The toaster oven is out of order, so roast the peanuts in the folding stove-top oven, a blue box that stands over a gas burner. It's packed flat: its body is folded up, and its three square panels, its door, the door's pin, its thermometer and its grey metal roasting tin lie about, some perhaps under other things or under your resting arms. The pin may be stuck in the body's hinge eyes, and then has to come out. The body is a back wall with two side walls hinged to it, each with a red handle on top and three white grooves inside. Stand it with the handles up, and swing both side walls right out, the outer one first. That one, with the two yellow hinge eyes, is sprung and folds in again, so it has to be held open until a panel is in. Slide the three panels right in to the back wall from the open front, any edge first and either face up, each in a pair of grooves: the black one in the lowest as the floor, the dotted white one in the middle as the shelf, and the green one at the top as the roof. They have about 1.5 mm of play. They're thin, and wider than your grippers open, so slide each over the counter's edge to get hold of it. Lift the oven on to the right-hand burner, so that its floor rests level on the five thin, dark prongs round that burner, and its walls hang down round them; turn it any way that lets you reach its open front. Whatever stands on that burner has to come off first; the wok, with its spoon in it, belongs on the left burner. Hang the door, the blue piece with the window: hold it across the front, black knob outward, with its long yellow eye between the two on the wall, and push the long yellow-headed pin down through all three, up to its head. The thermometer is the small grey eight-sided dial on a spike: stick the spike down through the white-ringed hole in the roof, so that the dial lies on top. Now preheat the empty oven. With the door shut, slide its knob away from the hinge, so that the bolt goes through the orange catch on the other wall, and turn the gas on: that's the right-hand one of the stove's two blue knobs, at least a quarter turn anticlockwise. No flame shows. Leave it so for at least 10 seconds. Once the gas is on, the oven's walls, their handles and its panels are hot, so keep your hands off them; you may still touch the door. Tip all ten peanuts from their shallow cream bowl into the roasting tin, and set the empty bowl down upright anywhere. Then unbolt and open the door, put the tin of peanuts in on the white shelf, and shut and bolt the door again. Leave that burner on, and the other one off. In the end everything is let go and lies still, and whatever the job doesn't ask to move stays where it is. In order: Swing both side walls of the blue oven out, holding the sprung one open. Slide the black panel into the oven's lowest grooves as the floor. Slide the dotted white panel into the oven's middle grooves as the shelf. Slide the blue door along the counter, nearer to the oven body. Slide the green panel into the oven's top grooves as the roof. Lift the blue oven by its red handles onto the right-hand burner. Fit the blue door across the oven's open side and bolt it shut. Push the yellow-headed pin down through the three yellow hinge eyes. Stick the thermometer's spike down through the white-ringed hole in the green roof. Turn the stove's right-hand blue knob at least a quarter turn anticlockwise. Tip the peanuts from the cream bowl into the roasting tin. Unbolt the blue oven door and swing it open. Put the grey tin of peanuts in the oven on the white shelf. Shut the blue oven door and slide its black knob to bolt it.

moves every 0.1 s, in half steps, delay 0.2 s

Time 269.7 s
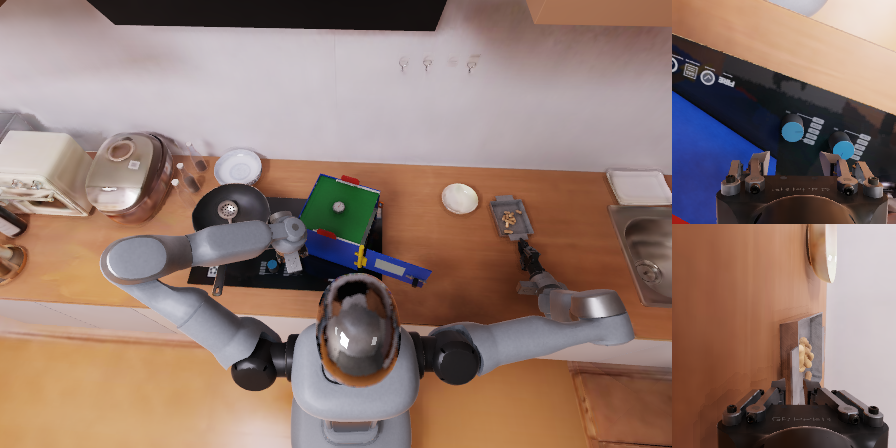C560 R667809404503532595502405532018e642703298 L454775369495598521404501473053e390656316

R499508525
R498506516
R498502508
R499494502506500500482
R498484501515498500482
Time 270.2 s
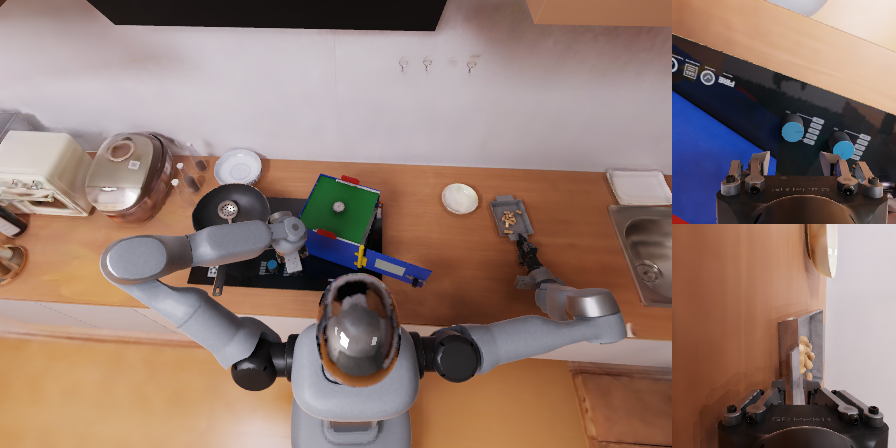C560 R667810408503532595502405532018e642707300 L454775369495598521404501473053e390656316

R498484499517498499491
R499492498515500498493
R499492498515500500494
R499492498515500500500
R499458498515500500500
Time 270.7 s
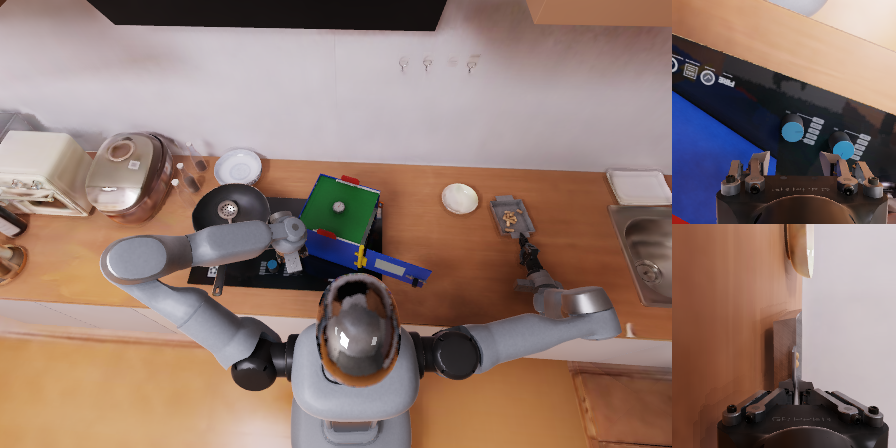C560 R667805409503516599501401516004e642709300 L454775369495598521404501473053e390656316

R496424499515498500500
R501396502523500500500
R502394507523502500500
R498432506514502502498e504498447
R496462507510502503498
